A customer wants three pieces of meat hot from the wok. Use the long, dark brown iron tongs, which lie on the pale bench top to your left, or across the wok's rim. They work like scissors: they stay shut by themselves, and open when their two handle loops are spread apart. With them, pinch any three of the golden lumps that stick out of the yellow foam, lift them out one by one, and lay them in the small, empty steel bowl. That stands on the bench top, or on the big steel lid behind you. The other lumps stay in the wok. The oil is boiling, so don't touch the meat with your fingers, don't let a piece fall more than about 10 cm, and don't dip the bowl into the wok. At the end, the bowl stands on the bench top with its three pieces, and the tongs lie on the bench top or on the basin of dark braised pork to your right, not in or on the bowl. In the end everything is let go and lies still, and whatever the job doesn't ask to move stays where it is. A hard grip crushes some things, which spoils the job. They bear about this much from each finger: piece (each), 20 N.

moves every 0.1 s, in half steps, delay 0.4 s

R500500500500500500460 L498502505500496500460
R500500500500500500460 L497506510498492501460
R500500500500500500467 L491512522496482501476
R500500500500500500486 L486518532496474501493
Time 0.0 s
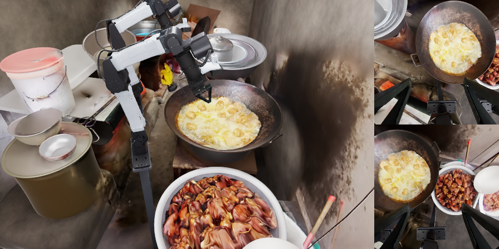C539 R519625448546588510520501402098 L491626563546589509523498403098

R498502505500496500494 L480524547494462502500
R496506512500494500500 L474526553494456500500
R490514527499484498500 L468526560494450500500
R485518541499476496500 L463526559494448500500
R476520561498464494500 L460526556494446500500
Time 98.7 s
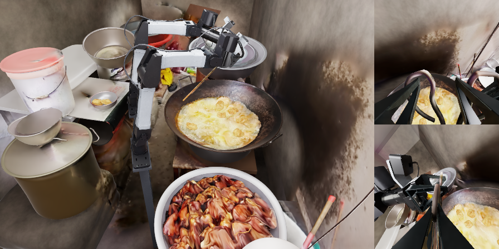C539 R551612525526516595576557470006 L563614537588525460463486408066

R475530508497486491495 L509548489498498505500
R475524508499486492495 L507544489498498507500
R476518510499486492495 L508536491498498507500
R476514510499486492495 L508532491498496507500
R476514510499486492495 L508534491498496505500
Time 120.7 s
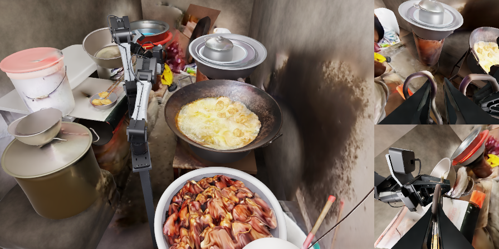C539 R431658620441502581553577536007 L433662635575557533545492411024

R508488518 L504486524503500501540
R511482520501504504494 L508482525500500500522
R501486516503504503494 L516492516495500498506
R500496506501504504494 L515504506494502500505
R498498501499504504494 L512506498492502501500
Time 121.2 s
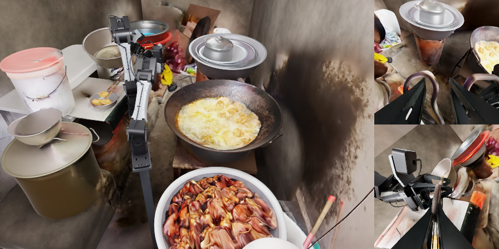C539 R431657620441502581553577536007 L432662635575557534545494411044

R497496499 L511504496492500501500
R499494498 L514502497492500501500
R522470503 L537478502491500499500
R542444507 L557454506493500498500
R548432509 L564442508495500498500
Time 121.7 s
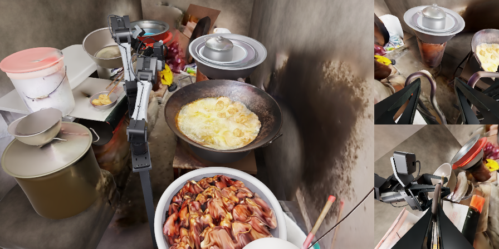C539 R434651622443501582554576536007 L433655639574556536546497411064

R542434507505498502494 L557442506
R518460504505496502494 L530468502
R499488503503494503494 L511498501492496501500
R489508504499494504494 L500520500490496501500
R489514504499494503494 L500526500488498502500
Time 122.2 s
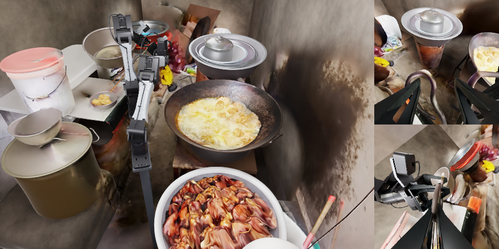C539 R442644623446502584554577533007 L442648640575556535544496411064

R489514504499494503494 L499526498488498502500
R489514504499494503494 L500526500490498501500
R489516504499494503494 L498526501490498501500
R488516502 L500526500490498501500
R488514502 L500526500490498501500
